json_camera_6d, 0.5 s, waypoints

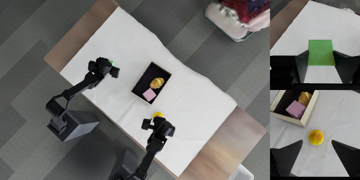R 141 189 1347, 13 -37 92, 97 26 -3, 84. L -173 -155 1399, 16 -48 86, 96 27 -4, 46. Camera 1464, 0 -11 -99
{"right": {"position": [0.141, 0.189, 1.347], "rotation": [0.226, -0.891, -0.393, 0.966, 0.258, -0.030], "gripper": 0.084}, "left": {"position": [-0.173, -0.155, 1.399], "rotation": [0.212, -0.836, -0.506, 0.963, 0.266, -0.036], "gripper": 0.046}}

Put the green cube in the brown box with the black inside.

{"right": {"position": [0.141, 0.189, 1.347], "rotation": [0.226, -0.891, -0.393, 0.966, 0.259, -0.031], "gripper": 0.085}, "left": {"position": [0.019, -0.137, 1.357], "rotation": [0.577, -0.604, -0.550, 0.683, 0.726, -0.082], "gripper": 0.001}}
